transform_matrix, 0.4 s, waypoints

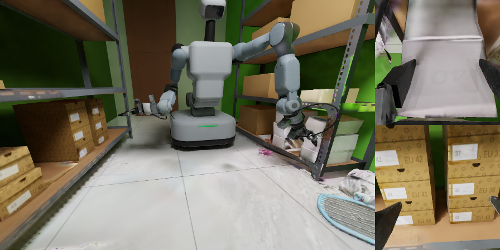R 69 -619 233, -8 -99 -15, -100 9 0, 101. L 414 491 79, 1 66 -75, -100 1 0, 73. Camera 1021 -325 401, -95 15 -27, 16 99 -1
right matrix: -0.013 -0.996 -0.085 0.069 -0.145 0.086 -0.986 -0.619 0.989 0.000 -0.146 0.233; gripper: 0.101
left matrix: -0.006 -1.000 0.010 0.414 -0.750 0.011 0.661 0.491 -0.661 -0.004 -0.750 0.079; gripper: 0.073

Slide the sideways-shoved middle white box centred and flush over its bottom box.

right matrix: -0.012 -0.996 -0.083 0.069 -0.145 0.084 -0.986 -0.619 0.989 0.000 -0.146 0.233
left matrix: -0.007 -1.000 0.006 0.380 -0.793 0.009 0.609 0.423 -0.609 0.000 -0.793 0.118; gripper: 0.101
